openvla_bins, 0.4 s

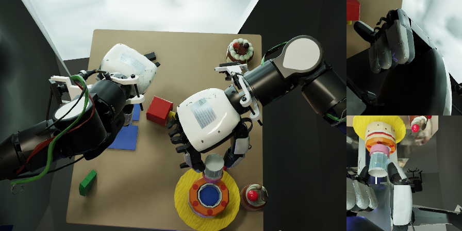R 73 88 691, 13 96 24, 98 -16 8, 33, tips 43 102 66, 46 44 73, 22 75 5, 35 74 -9, 46 75 -28. L -92 -21 754, 32 54 78, 36 -83 43, 27, tips 39 -101 72, 39 -47 74, 22 -73 14, 36 -74 -2, 50 -73 -16. Camera 870, 3 -31 -95

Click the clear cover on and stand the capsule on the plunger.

125 151 125 119 121 106 0 128 128 128 128 128 128 128 128 128 128 128 128 128 128 128 128 128 128 128 128 128 87 128 128 128 128 128 128 128 128 128 128 128 128 128 128 128
